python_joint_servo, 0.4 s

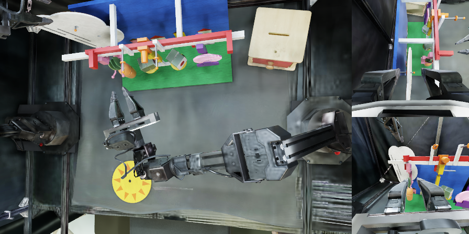R joints 12 36 -12 79 -89 -67, 94 89 262, 93 32 16, 32 -95 3, 24. L joints 57 -5 -24 -23 96 45, 263 201 404, 8 -49 -87, -100 -8 -4, 38. Camera 1 -209 875, 5 23 -97, 1 -97 -23
right.servo_j([0.215, 0.626, -0.213, 1.383, -1.548, -1.168])
right.gripper.move(0.024)
left.servo_j([0.992, -0.085, -0.427, -0.395, 1.679, 0.785])
left.gripper.move(0.038)

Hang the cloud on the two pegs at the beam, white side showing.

right.servo_j([0.213, 0.611, -0.225, 1.373, -1.553, -1.163])
left.servo_j([1.008, -0.053, -0.471, -0.409, 1.722, 0.778])
left.gripper.move(0.036)
